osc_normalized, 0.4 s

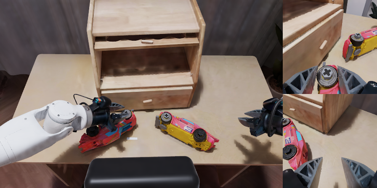R 362 -373 191, 58 41 -71, 57 -82 -1, 32. L 425 55 137, 42 -73 -54, -86 -50 0, 31. Camera -4 2 853, 58 -2 -81, -2 -100 1

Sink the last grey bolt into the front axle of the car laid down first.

[0.000, 0.000, 0.000, 0.000, 0.000, 0.000, 0.25, -0.135, 0.247, 0.305, 0.000, 0.000, 0.000, 0.26]
